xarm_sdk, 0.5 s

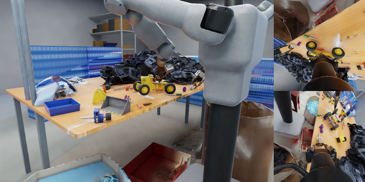R 339 -406 31, 39 46 -79, 86 12 50, 48. L 426 -79 85, 48 -50 -72, 50 83 -25, 0. Camera -249 853 295, 67 -71 -23, -73 -68 0
right.set_servo_cartesian([338.8, -405.8, 31.2, 148.0, -20.6, 110.5])
right.set_gripper_position(465)
left.set_servo_cartesian([426.4, -79.5, 85.2, -160.8, 40.2, 161.7])
left.set_gripper_position(0)

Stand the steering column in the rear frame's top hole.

right.set_servo_cartesian([338.6, -405.5, 31.0, 147.9, -21.0, 110.5])
right.set_gripper_position(46)
left.set_servo_cartesian([426.3, -79.3, 85.2, -160.9, 40.2, 161.7])
left.set_gripper_position(3)
